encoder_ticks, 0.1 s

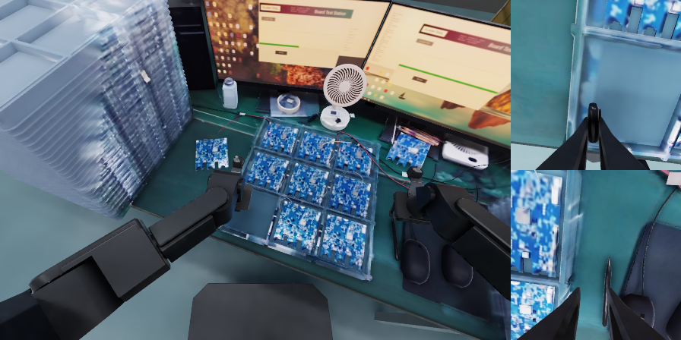R joints -2 42 26 -90 -48 -28 63, 436 -371 73, 15 -2 -99, -16 -99 0, 28. L joints 18 -16 -55 85 29 39 -73, 469 85 62, 14 -3 -99, -18 -98 0, 10. Torso joints 0. Base. Camera 216 25 677, 51 0 -86, 1 -100 0
2026,2527,2348,1029,1497,1730,2770,28,2257,1871,1425,3012,2382,2494,1212,10,0,0,0,2048

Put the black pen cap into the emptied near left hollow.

2026,2527,2348,1029,1497,1730,2770,29,2257,1871,1425,3012,2382,2494,1212,0,0,-9,0,2036
